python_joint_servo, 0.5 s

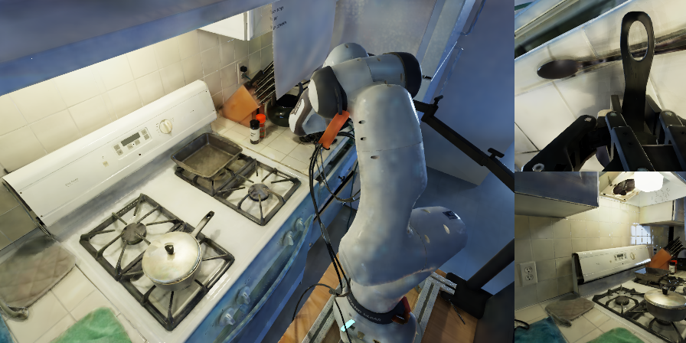R joints -31 37 -18 -108 -1 161 -19, 457 -544 34, 8 -34 -94, 41 87 -28, 28. Camera 31 409 780, 46 -57 -68, -78 -63 0
arm.servo_j([-0.544, 0.638, -0.316, -1.885, -0.026, 2.813, -0.326])
arm.gripper.move(0.028)

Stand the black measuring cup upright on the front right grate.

arm.servo_j([-0.551, 0.628, -0.308, -1.897, -0.020, 2.814, -0.334])
arm.gripper.move(0.000)
